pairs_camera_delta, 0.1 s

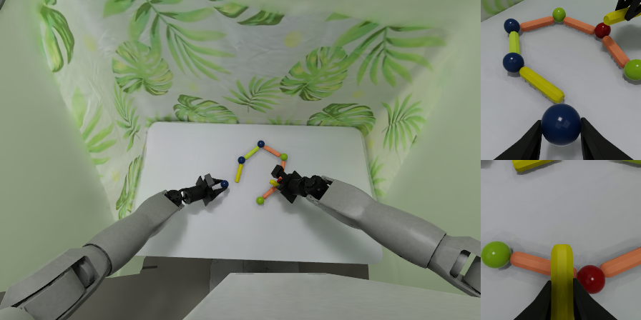R 155 102 945, -44 4 89, 56 -76 32, 18. L -73 102 962, 81 -21 54, 45 82 -36, 34. Base. Head 0 66. Camera 984, -1 -39 -92

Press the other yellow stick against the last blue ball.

R: position x=-4 y=-1 z=+1 rotation rx=+0.1 ry=-0.3 rz=-0.2 grip=-7 | L: position x=+9 y=+10 z=+12 rotation rx=+0.3 ry=+0.8 rz=+2.8 grip=-11 | base forward=+0 left=+0 turn_left=+0.0 | head pan=-0.1 tilt=+0.1
